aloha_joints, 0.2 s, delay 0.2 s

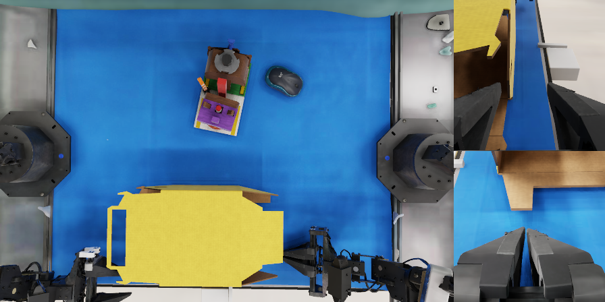R joints 62 27 48 69 -59 -15, -236 -152 21, 0 91 -41, 100 0 0, 0. L joints -82 28 44 -82 -82 15, -285 217 84, -1 -99 -11, -100 1 4, 37. Camera 3 -3 722, 2 0 -100, 2 -100 0
[-1.425, 0.496, 0.773, -1.433, -1.430, 0.256, 0.58, 1.081, 0.468, 0.839, 1.210, -1.035, -0.255, 0.00]

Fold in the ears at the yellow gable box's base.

[-1.420, 0.582, 0.792, -1.407, -1.492, 0.187, 0.56, 1.081, 0.468, 0.839, 1.210, -1.035, -0.255, 0.01]
